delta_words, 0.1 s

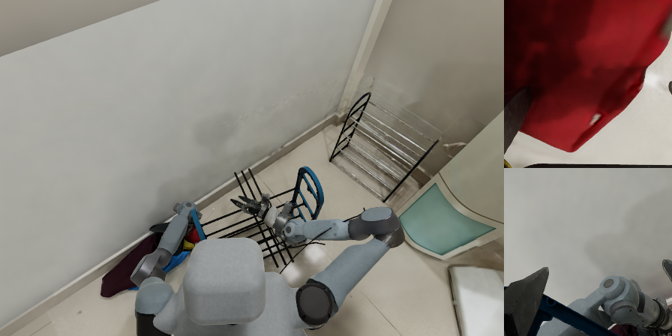R -76 1107 554, -87 0 50, 32 77 55, 92. L -339 1550 589, -8 99 10, 54 -4 84, 101. Camera 1591, 0 84 54, 100 0 0

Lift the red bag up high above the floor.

R right 0 tipaway 0 open 1 L right 3 down 2 away 1 tipaway 0
